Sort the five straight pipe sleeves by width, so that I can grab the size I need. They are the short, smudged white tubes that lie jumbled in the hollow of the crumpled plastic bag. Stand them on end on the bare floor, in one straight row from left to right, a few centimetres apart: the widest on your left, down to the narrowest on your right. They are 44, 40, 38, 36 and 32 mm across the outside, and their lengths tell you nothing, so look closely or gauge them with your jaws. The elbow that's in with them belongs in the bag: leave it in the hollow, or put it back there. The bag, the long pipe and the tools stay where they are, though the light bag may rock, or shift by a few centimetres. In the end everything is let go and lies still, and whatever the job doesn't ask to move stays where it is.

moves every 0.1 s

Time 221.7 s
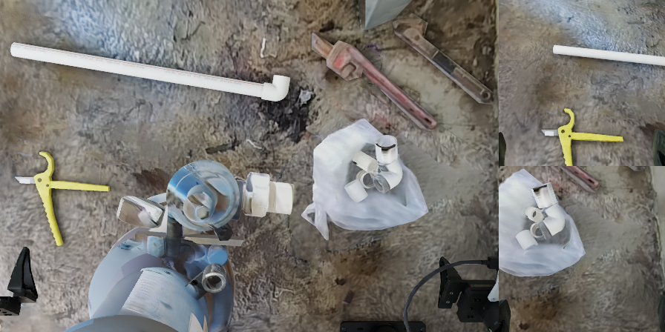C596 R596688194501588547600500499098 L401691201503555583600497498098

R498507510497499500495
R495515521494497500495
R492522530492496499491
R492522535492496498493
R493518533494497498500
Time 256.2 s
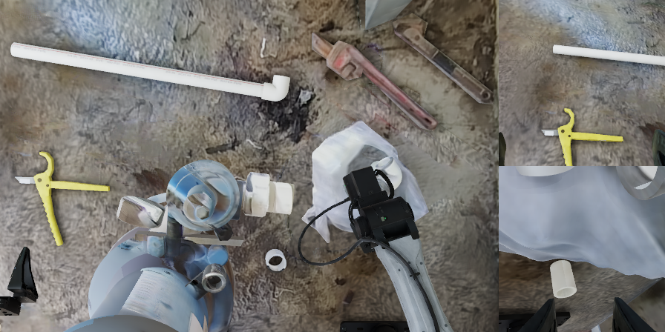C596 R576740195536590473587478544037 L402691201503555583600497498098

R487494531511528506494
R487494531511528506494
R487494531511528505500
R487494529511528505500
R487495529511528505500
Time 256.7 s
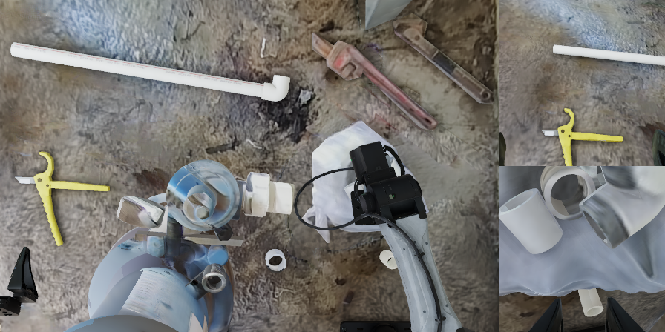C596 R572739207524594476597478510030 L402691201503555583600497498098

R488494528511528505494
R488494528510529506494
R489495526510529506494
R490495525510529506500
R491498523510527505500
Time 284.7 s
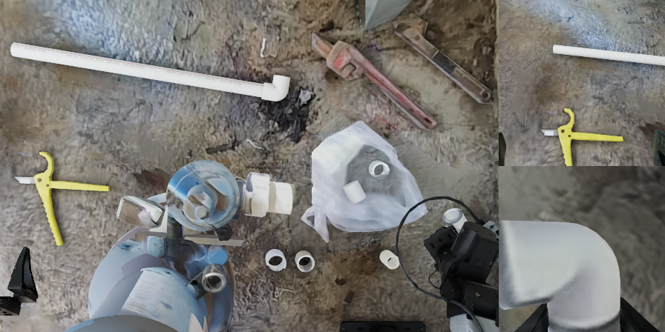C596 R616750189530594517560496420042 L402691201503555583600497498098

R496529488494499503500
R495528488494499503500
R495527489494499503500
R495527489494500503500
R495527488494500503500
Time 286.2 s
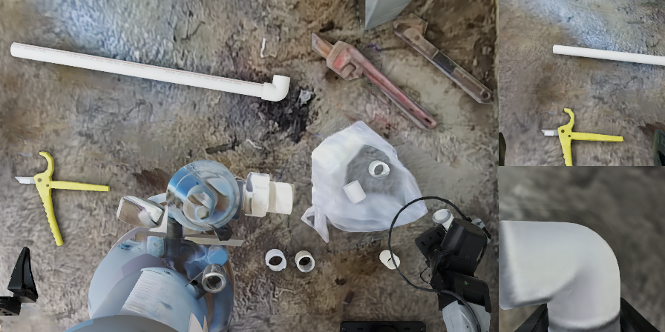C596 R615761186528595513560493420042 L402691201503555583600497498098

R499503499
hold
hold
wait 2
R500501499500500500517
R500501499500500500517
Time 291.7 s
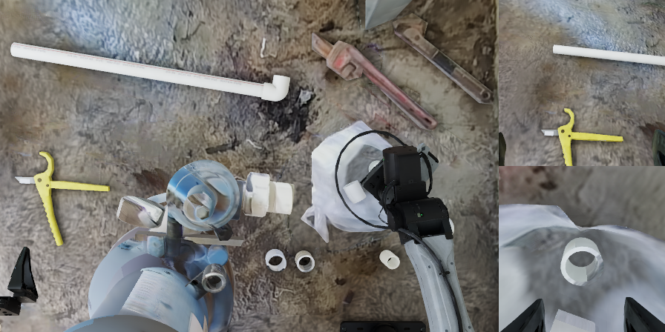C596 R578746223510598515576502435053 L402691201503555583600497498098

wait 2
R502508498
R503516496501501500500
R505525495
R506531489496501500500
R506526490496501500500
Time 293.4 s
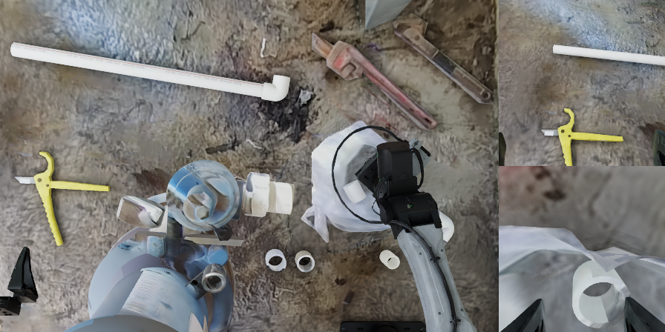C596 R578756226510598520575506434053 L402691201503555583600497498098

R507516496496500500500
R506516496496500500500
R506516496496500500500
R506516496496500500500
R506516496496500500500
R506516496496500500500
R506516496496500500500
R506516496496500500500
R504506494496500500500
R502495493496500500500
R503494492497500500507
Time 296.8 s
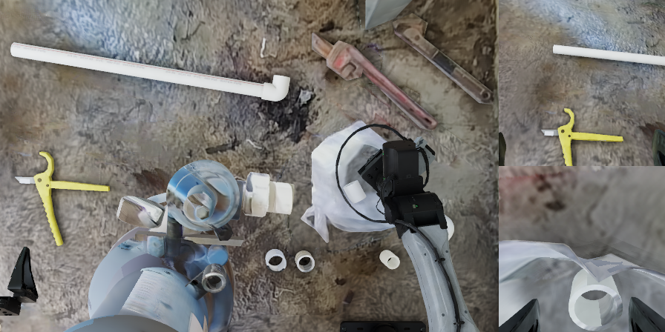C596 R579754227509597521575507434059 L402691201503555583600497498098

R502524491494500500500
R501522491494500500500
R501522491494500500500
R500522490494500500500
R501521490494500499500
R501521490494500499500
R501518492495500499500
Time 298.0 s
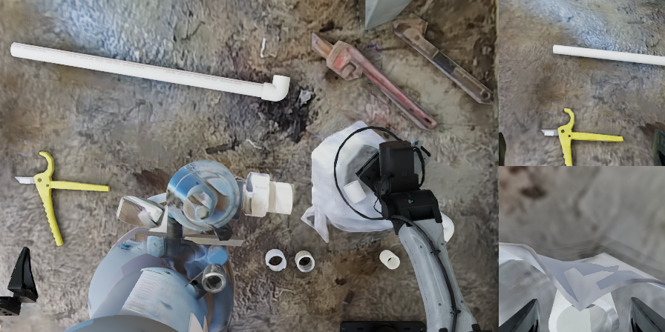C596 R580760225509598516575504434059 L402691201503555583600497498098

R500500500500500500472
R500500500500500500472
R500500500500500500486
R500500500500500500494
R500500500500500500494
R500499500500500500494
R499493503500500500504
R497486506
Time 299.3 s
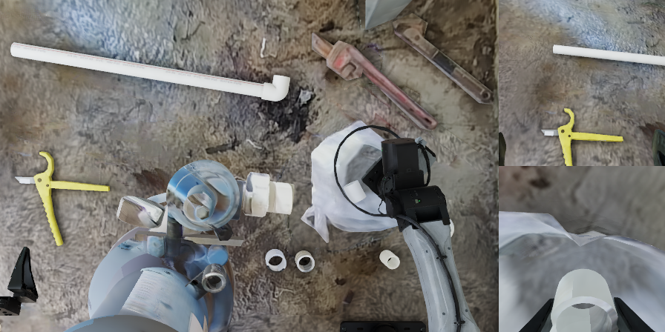C596 R578749223510599509576498435038 L402691201503555583600497498098

R494451508509501501500
R496463508508501501500
R496471508508501501500
R496476508507501500500
R496477507507501500500
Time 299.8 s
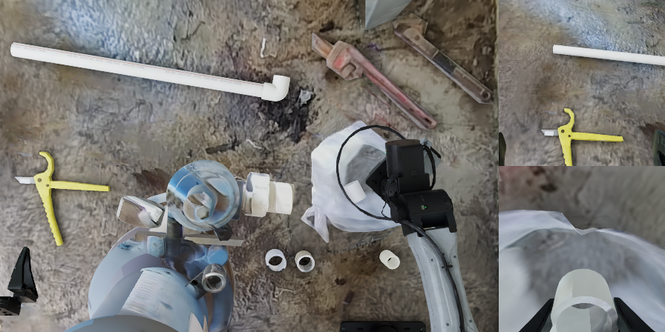C596 R578744224510599510576499435038 L402691201503555583600497498098

R496477507507501500500
R496477507507501501500
R497480506506501501500
R499487504504501500500
R499496501
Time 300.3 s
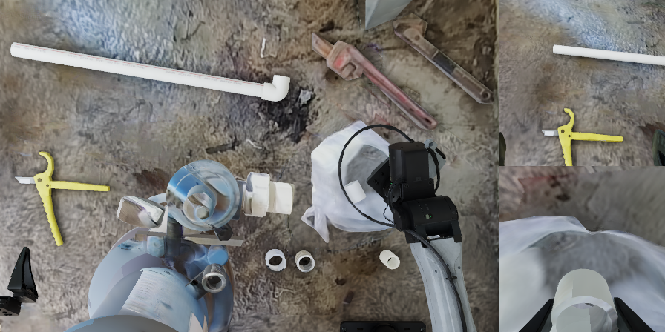C596 R577738226510598516575503434038 L402691201503555583600497498098

hold
hold
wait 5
R495499488
R490497476498500501500
R484497463
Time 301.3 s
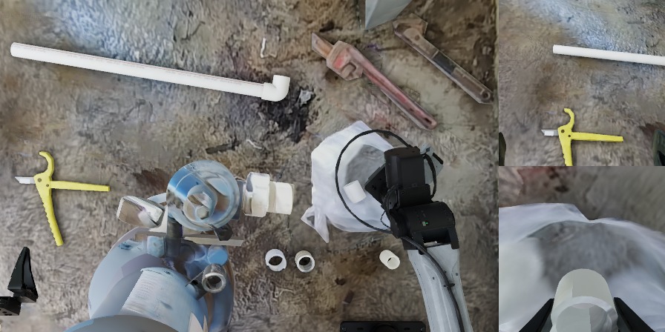C596 R575736222510598516575503434038 L402691201503555583600497498098

R483498458497501501500
R483501458497501501500
R484505459496502500500
R485508457496502500500
R484510456496503500500
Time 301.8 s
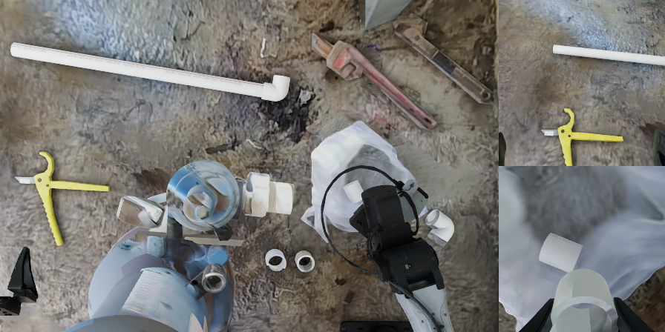C596 R568735205509599515576503435038 L402691201503555583600497498098

R491508469497503500500
R491510470497503500500
R490514465496503500500
R485516457496502500500
R490512470497502500500
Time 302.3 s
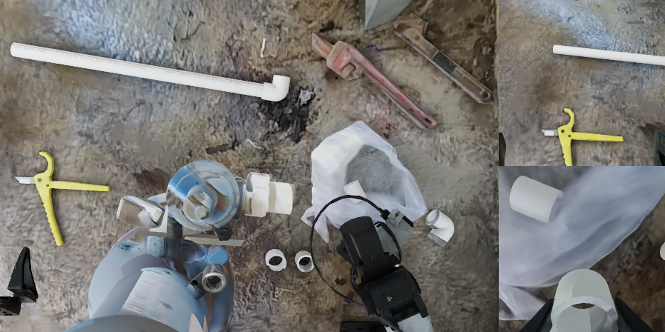C596 R562736192508599513576502435038 L402691201503555583600497498098

R491515471497503500500
R491521467496503500500
R487525461496503500500
R488529464497503500500
R489533468497504500500
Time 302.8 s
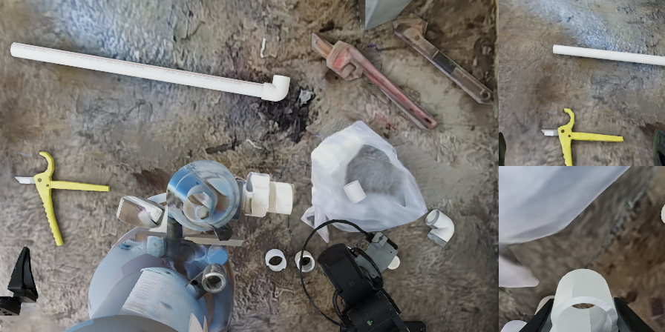C596 R557743179508599511577501436038 L402691201503555583600497498098

R493533473496504500500
R497532480496504499500
R499529485497503500500
R500527488497502500500
R502525488496502499500
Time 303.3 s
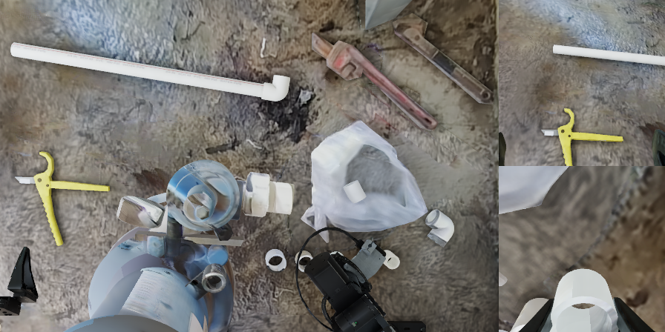C596 R555752175508599512575502434038 L402691201503555583600497498098

R502520489495501499500
R503519490495501498500
R503520491495501498500
R503521491495500498500
R504521491495500498500
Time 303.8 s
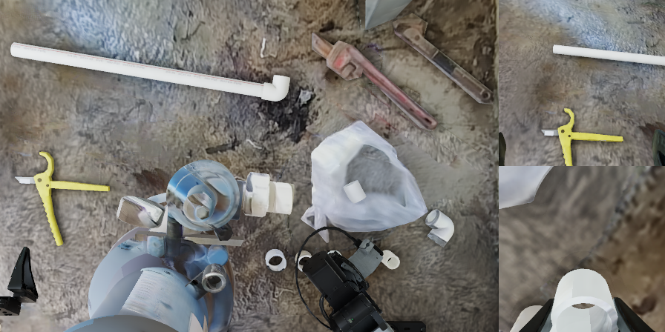C596 R555756174508599512574502433038 L402691201503555583600497498098

R504519491495500498500
R504518491495500498500
R504517491495500498500
R504515490495500498500
R504514490495500498500
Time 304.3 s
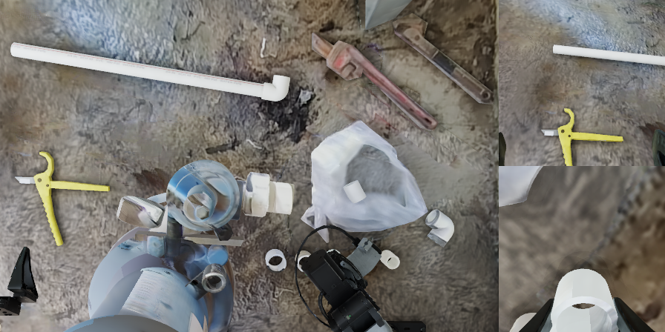C596 R555758174508599512574502433038 L402691201503555583600497498098

R504513491495500498500
R504512491495500498500
R504512491496500499500
R504512491496500499500
R503509493496500499500
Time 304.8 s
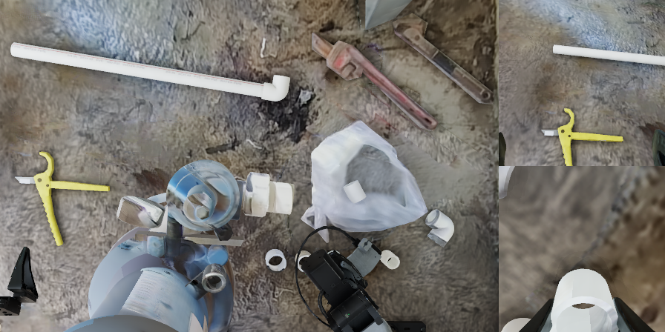C596 R556760173509599510574500433038 L402691201503555583600497498098

R501505496
R500502498
hold
hold
hold
hold
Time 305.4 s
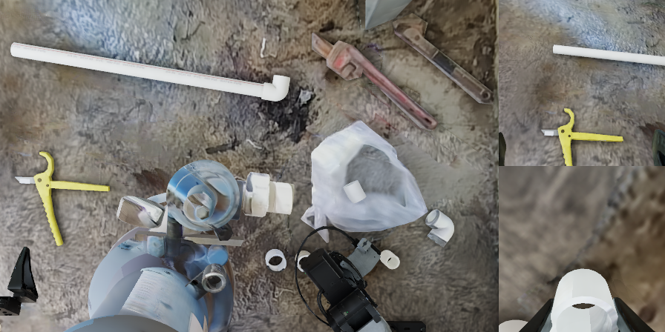C596 R556761172509599508574498433038 L402691201503555583600497498098

R500500500500500500523
R500500500500500500523
R500500500500500500513
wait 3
R500493500
R500485500
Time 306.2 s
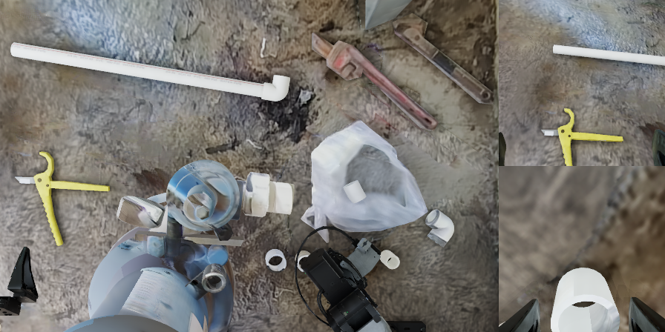C596 R556761171510599507574497433060 L402691201503555583600497498098

R498471502
R493458507503499503500
R490452516506496507500
R493454518506493509500
R498463521505486511500
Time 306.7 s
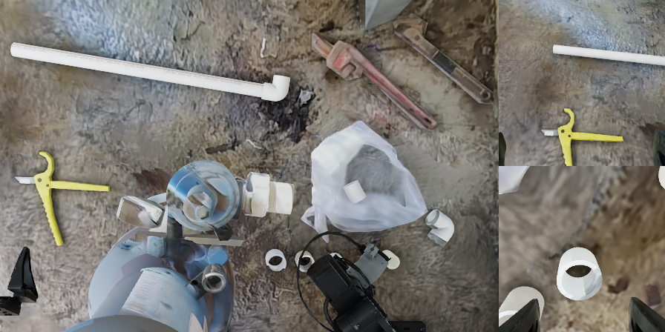C596 R557749172508600506576498435060 L402691201503555583600497498098

R503470526505482513500
R506476529504477514500
R507478530504473515500
R507479534505470516500
R506481537506469516500
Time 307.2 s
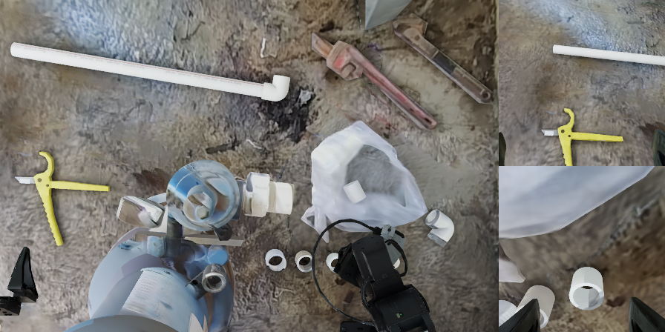C596 R562743181490599506587512452060 L402691201503555583600497498098

R506484539506468516500
R507486539506468516500
R508486540507468517500
R509487540507468517500
R509488539507468517495
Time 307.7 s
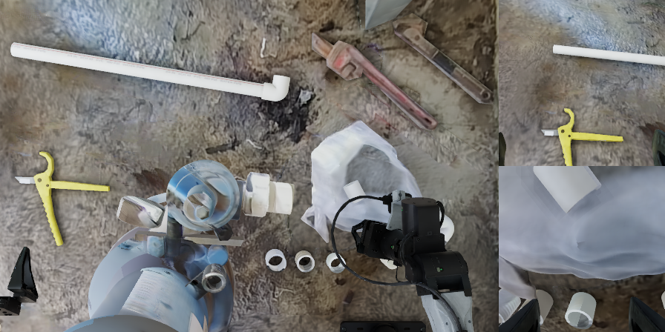C596 R567741195471596499594529480059 L402691201503555583600497498098

R509489540508469518495
R509490540509469518500
R509491539510470518500
R509492538510471518500
R509493535510473518500
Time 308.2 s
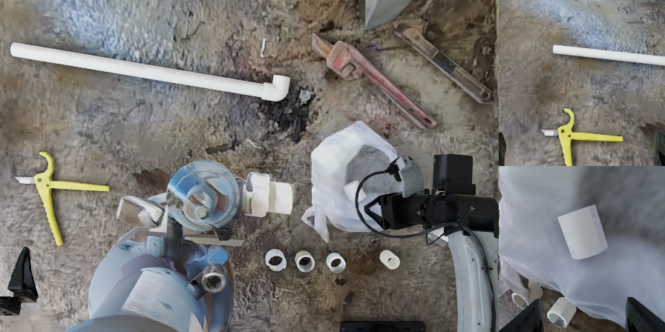C596 R572741207454587486587548509055 L402691201503555583600497498098

R506493527511479514500
R503496524510481513500
R502496521507483512500
R502498520507486511500
R500502515505489509500
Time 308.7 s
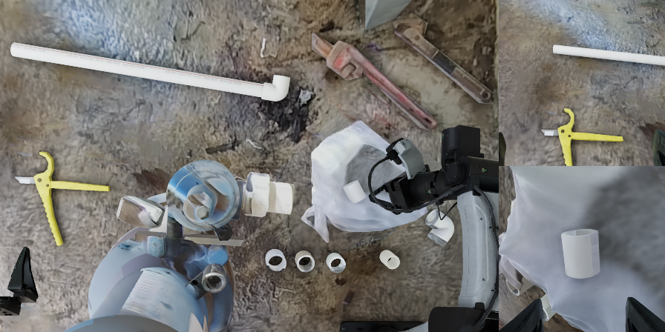C596 R574742213446581477576559527055 L402691201503555583600497498098

R498501511504492507500
R497501510502494507500
R497501509501495506500
R495501508501497505500
R494501507501498504500
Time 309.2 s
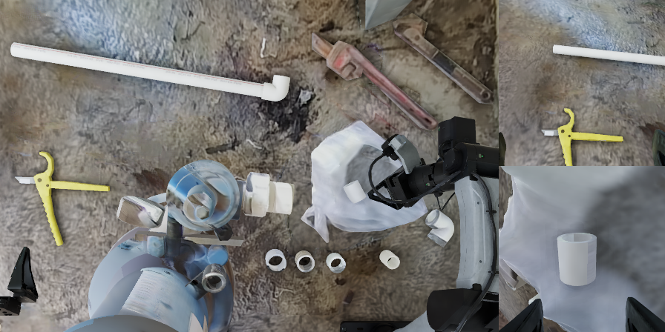C596 R574745214444578472572563530055 L402691201503555583600497498098

R494500506501499503500
R495498506502499503500
R495497506502499503500
R495496506502499503500
R495496506502499503500
R495496506502499503500
R495496506503499503500
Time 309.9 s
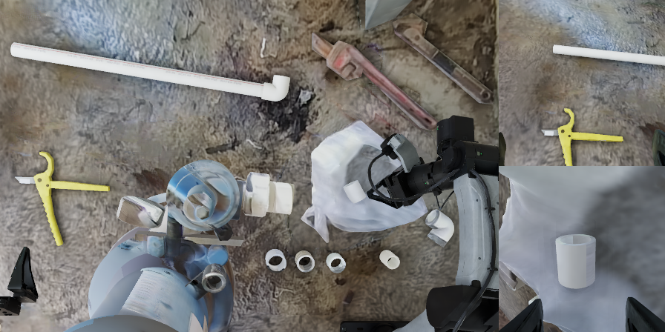C596 R573746214444577471571563530055 L402691201503555583600497498098

R496496505502499503500
R497497503
R498498502
hold
hold
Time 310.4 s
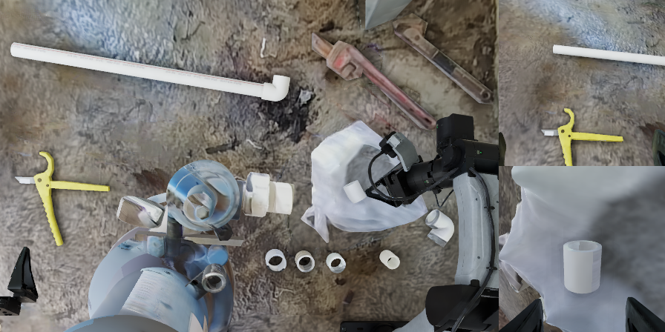C596 R572745215442576472569565532055 L402691201503555583600497498098

hold
hold
R496505496500501499500
R491510493
R486516488498502499500
R485513486497503498500
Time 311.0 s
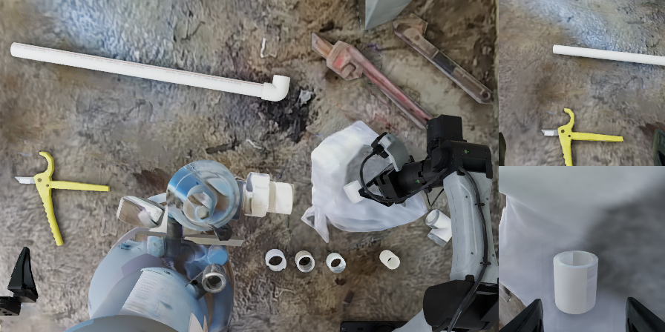C596 R569751214442576471569564532055 L402691201503555583600497498098

R489505489498504498500
R491500491500504498500
R493499493501504499500
R494499492500503499500
R495498493500503499500
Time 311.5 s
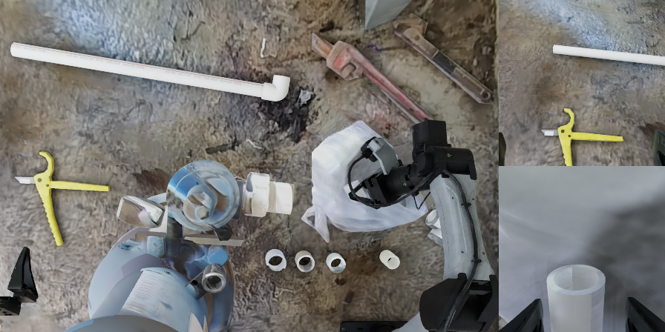C596 R566755212443576470570564530055 L402691201503555583600497498098

R495497494
R495497494
R496496494
R497495496
R498495499
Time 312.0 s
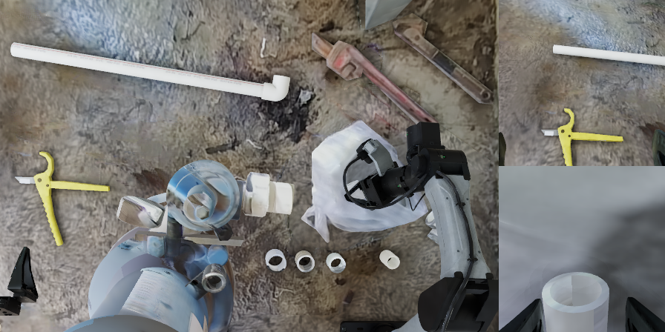C596 R564757211443576470571564529055 L402691201503555583600497498098

R498494499
R499494499
R499494498
R500494498
R500494498
R500494498
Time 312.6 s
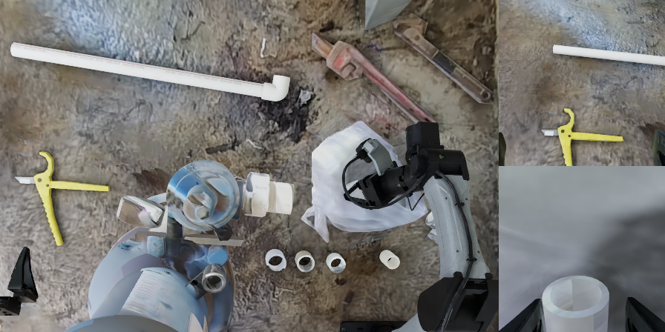C596 R564758211443577471571564529055 L402691201503555583600497498098

R500494498
R500494499
R500497499
hold
hold
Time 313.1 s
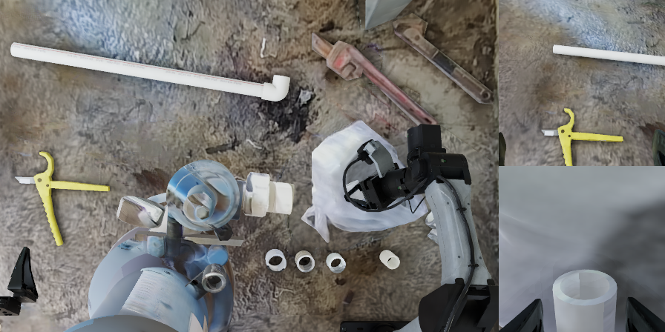C596 R564756211443577472572564529055 L402691201503555583600497498098

hold
hold
R500500500500500500474
R500500500500500500474
R500500500500500500488
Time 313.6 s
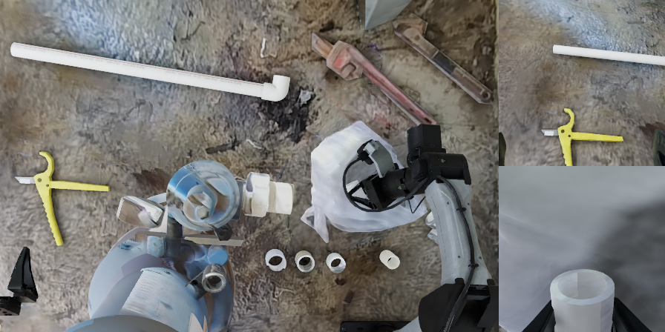C596 R564756211443577472572564529035 L402691201503555583600497498098

R500500500500500500495
R500500500500500500495
R500500500500500500495
R500495504500500500505
R501491509
R501478515
R501467521504500500500
R501464521505500500500
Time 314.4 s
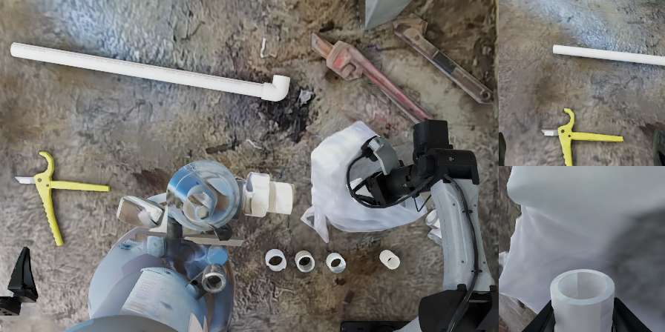C596 R564748214443577473572563529035 L402691201503555583600497498098

R501462519505500501500
R500468513505500501500
R500476510505500501500
R500486505
R501489506503499500500
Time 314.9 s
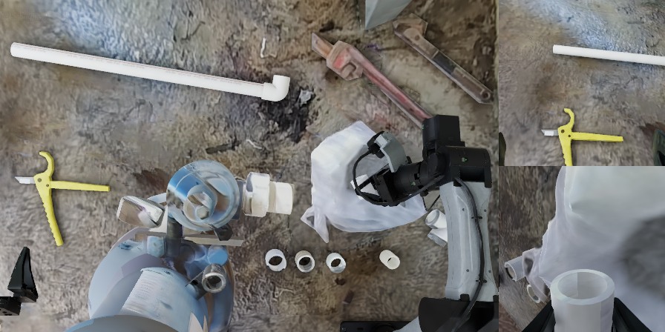C596 R564739216442577474571563530035 L402691201503555583600497498098

R501491506503499500500
R501492506504499500500
R501494505503499500500
R501494505
R501495504
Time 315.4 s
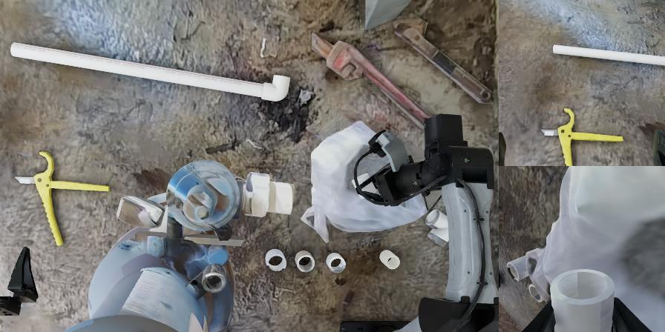C596 R564737217442578475571563531035 L402691201503555583600497498098

R500498503
hold
hold
hold
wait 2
R498501496502503499500
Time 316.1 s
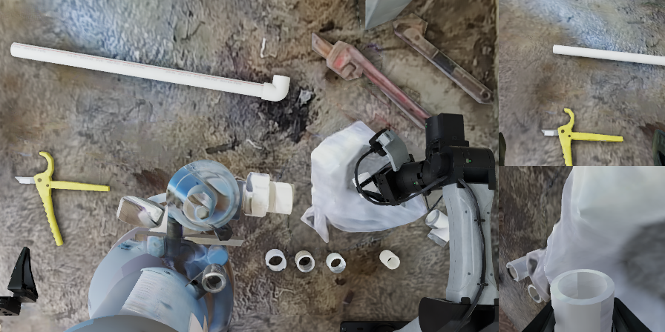C596 R564737218442578477571562533035 L402691201503555583600497498098

R497500492505505498500
R494498481507509496500
R492495474508513495500
R492495468509516493500
R494498465508518492500
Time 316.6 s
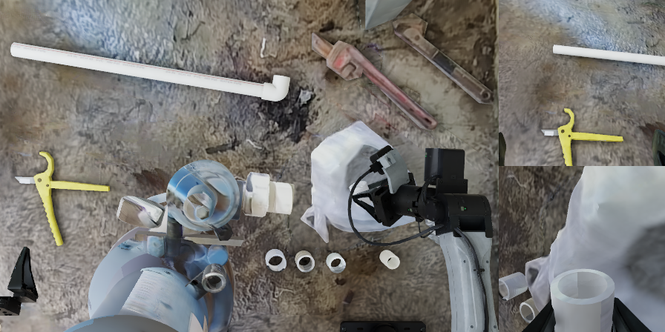C596 R561734212445583500577551538035 L402691201503555583600497498098

R497502463507520492500
R501506463507521492500
R504509463507523491500
R507511465508523491500
R510512467508524491500
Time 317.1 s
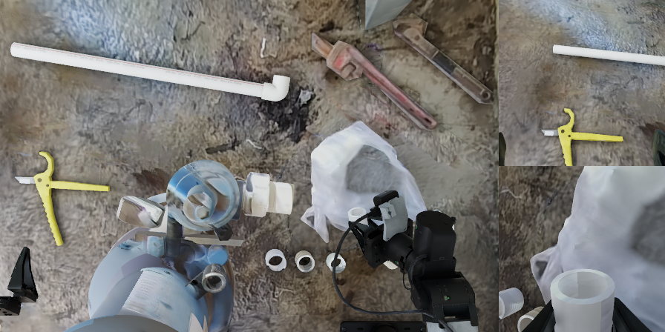C596 R560732200454584530588536532035 L402691201503555583600497498098

R513514468509524491500
R515516470509524491500
R517517473510525491500
R519519476511526491500
R521519478511526490500
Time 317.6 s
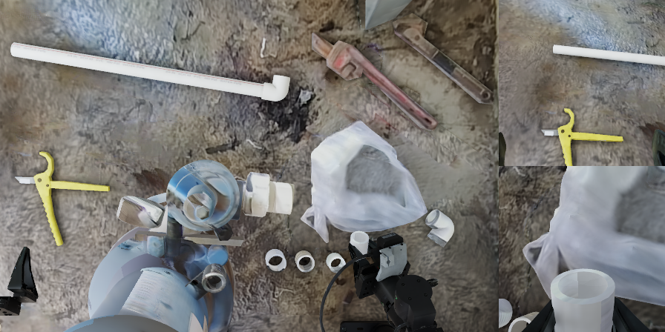C596 R561733188469577556595524520035 L402691201503555583600497498098

R524520480512527490500
R526519483513528490500
R528519486514529490500
R529518488515530490500
R530516490517531491500
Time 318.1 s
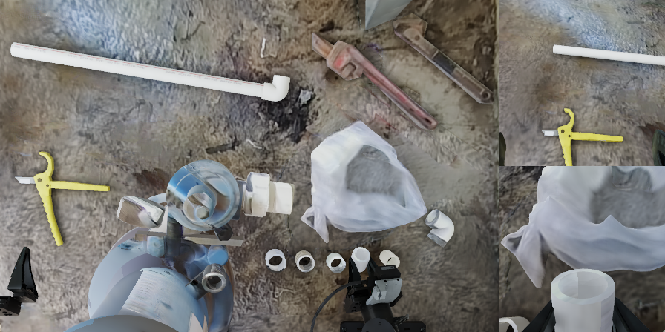C596 R562737180487566574599513506035 L402691201503555583600497498098

R532515491518531491500
R533513493519531491500
R532511494521530491500
R530510495521527492500
R528507495521525494500
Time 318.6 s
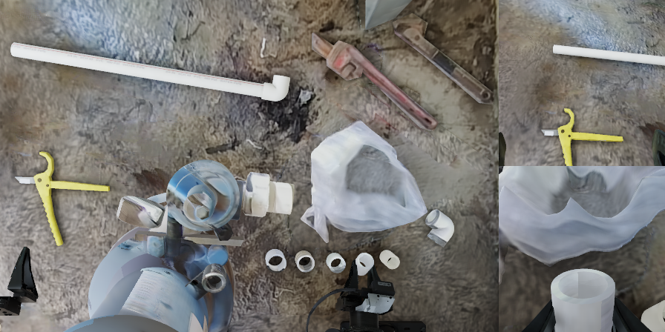C596 R567744176512554583599501485035 L402691201503555583600497498098

R524504496521522497500
R520502497521519499500
R515504499521515501500
R511507501520512503500
R508511502517508504500
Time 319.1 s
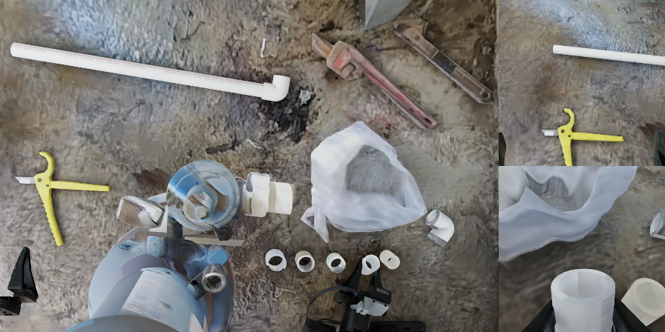C596 R572750174531542585594496468035 L402691201503555583600497498098

R507511502515505505500
R510510501511503501500
R512507500509502498500
R512505500508501497500
R512504500507500497500
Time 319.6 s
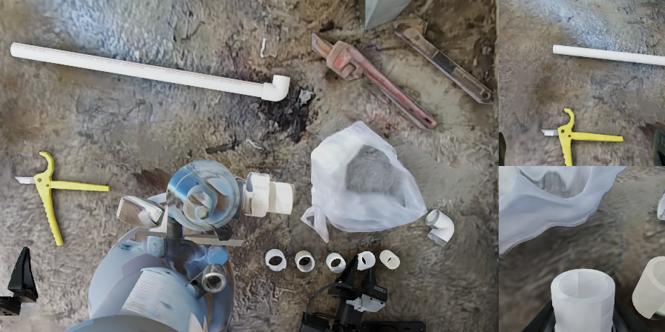C596 R571756175532539586593504464035 L402691201503555583600497498098

R512503500507500496500
R512503500506500495500
R512502500506500495500
R512500499506500495500
R513500499506500495500
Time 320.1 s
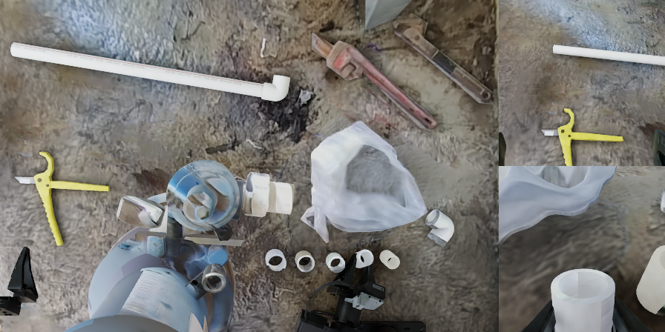C596 R571759175532537587593504464035 L402691201503555583600497498098

R512499499506500496500
R512498499504500496500
R512498498504500497500
R512498498503500497500
R512498498503500497500
R512499498503500497500
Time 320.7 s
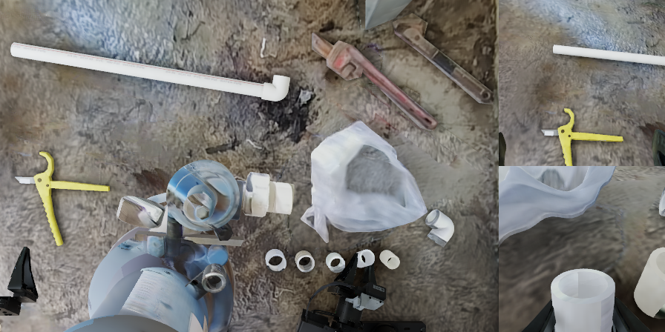C596 R572759175533535588593503464035 L402691201503555583600497498098

R509498499503500497500
R505498500
R503498500
R502498501
hold
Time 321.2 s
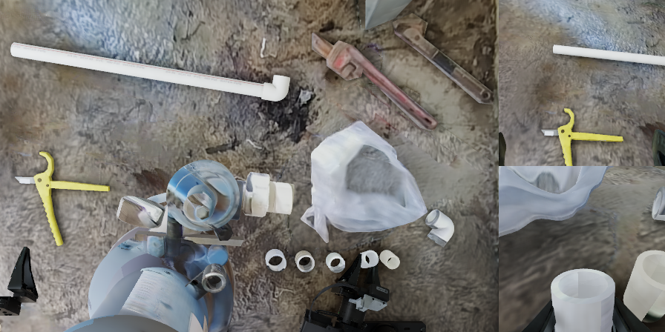C596 R574758174533533588593502464035 L402691201503555583600497498098

hold
hold
hold
hold
hold
